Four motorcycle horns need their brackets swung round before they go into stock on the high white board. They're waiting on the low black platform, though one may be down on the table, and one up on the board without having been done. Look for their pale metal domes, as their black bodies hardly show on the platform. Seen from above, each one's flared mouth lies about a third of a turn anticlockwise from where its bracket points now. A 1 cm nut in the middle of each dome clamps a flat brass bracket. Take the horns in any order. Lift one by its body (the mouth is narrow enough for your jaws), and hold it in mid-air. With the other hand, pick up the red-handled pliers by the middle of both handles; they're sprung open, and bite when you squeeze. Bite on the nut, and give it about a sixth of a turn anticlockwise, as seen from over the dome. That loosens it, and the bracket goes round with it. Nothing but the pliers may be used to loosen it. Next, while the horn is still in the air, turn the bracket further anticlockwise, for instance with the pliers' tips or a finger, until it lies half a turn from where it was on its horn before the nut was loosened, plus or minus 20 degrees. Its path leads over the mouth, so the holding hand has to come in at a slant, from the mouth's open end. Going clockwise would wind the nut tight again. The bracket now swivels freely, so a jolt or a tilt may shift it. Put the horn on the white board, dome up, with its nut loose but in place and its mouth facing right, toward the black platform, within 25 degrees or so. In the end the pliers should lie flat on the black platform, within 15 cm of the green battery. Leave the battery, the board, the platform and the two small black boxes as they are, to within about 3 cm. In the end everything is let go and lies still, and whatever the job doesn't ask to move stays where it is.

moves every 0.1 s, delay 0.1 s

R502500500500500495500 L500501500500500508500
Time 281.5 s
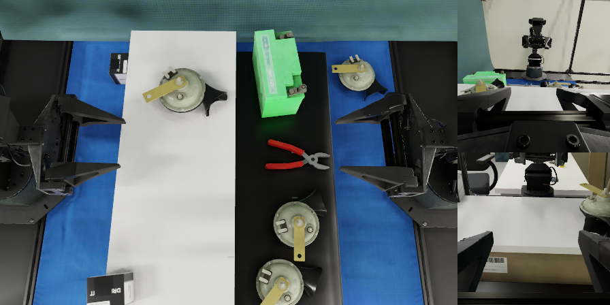C574 R541628291400498501501498600068 L457632293600505501499504600069

R504501500500500490500 L500501500500500516500
R505498500500500488500 L500495500500500519500
R505493500499500488500 L500493500500500519500
R505493499499500488500 L512496502500501515500
R504493499499499488500 L525500503501502511500
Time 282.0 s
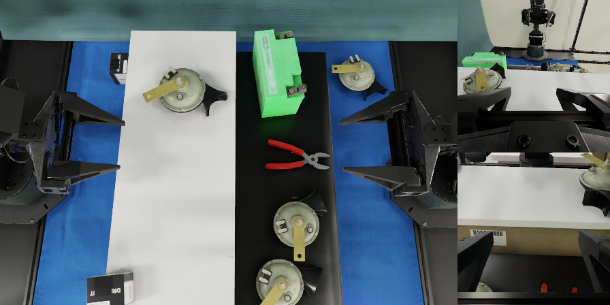C574 R543631291402518502502497600068 L458636292594533500499502600069

R503495493499498490500 L534502506499501508500
R503497487499497492500 L536502507498501506500
R502504487500495495500 L537501506499501506500
R501511489502494496500 L537501507499500506500
R500515494501496497500 L537501506500501506500
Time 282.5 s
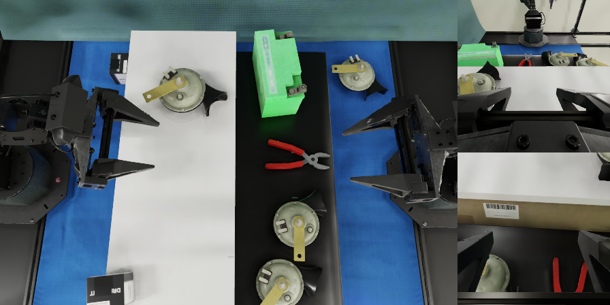C574 R545633287405530496495497600068 L473641294588547497502502600069

R499522495499496495500 L537501507500501505500
R499523495499496495500 L538501507500502505500
R500523496498497495500 L537500507501502506500
R500522495498497496500 L537500508501501506500
R500523495498496496500 L537499508501501505500
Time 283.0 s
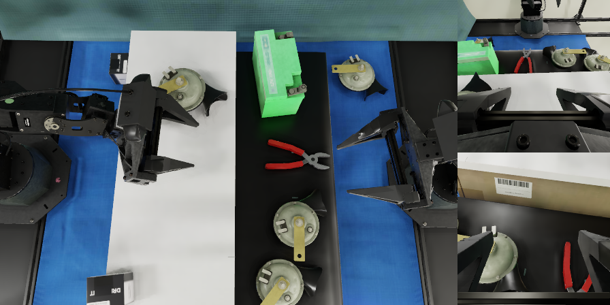C574 R545643284408537489487496599068 L489646296581558495506501600069

R500523495498496495500 L537499508501502505500
R500523496497498494500 L537499508501502505500
R500524495497497494500 L537498508501501505500
R500524494499496495500 L537498508501501505500
R500523495498497495500 L536498508502502505500
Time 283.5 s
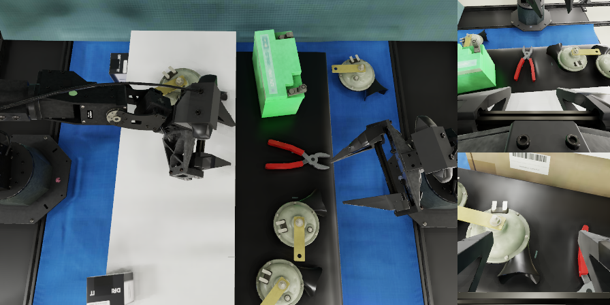C574 R546653281412544482478496598068 L505652298573568493509501600069

R501523495498497495500 L535500508502502505500
R500515497498499496500 L523494507
R500514497498499496500 L520494506500500501500
R500514497499498497500 L521495506500500501500
R500514497499498497500 L521496507501501501500
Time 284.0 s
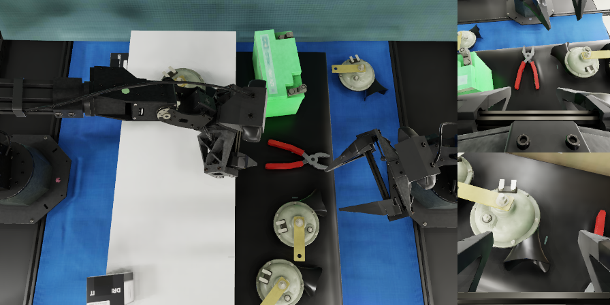C574 R546661279416549478473497596068 L517659299565576492512500599069

R501509498498499498500 L514490506
R500508499498499498500 L512489505500500499500
R500508498 L512488506
R500508499498500498500 L512488506501500498500
R501506499499500498500 L511487505501500498500
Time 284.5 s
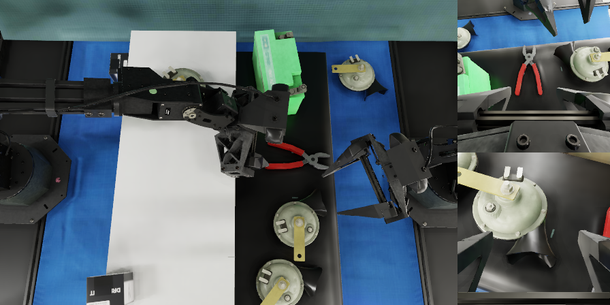C574 R546664278417550476471499596068 L521662300562578491514500599069

R501505498 L510486505
R500505498499499498500 L510486505500499498500
R500506497 L509486505
R501505498 L508485504500499498500
R501503498 L506482504500499497500
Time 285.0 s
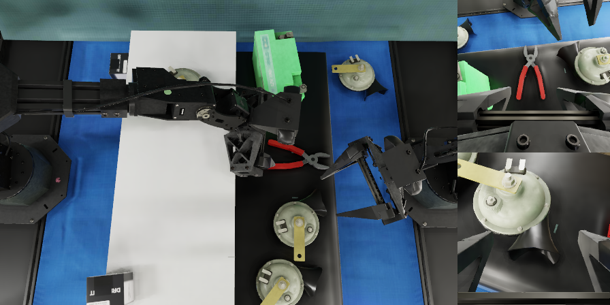C574 R546666278418552475470499596068 L524665300559580491514500599069

L504481504500500496500
L503481503500499496500
L503481504500499496500
L503481504500499496500
L503480504500499496500
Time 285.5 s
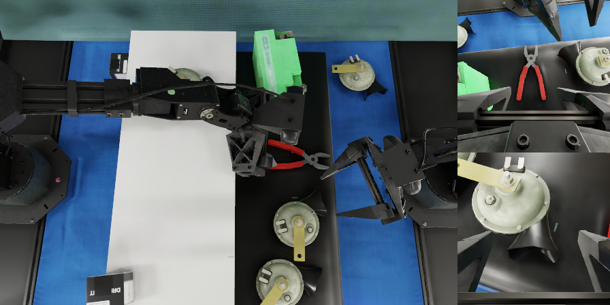C574 R546666278418552475471500596068 L524664301559580491514500599069

L502483503500499496500
L501485502500500497500
L500487500500500497500
L500490500
L500495500
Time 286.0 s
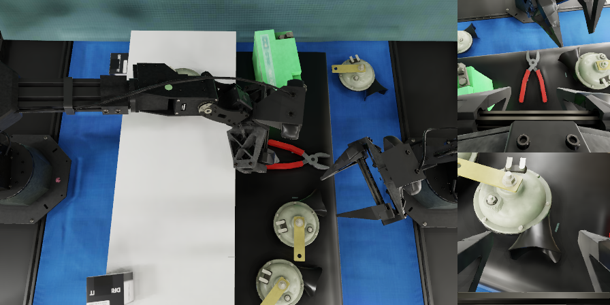C574 R546666277418552475471500596068 L525660301562578492513500599069

hold
hold
hold
R499512500
R497523500
R496529500
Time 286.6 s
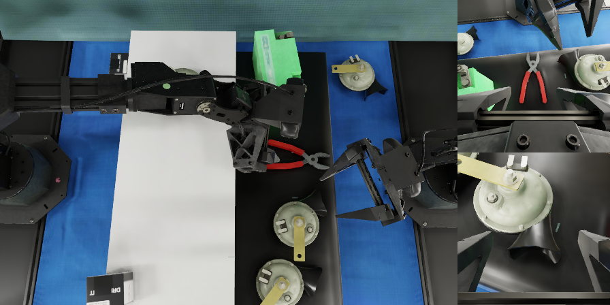C574 R546670277418552474468497595068 L525660301562578492513500599069

R497521501496503499500
R497521501495503499500
R493521498496502500500
R489520497497502500500
R488514495497502500500
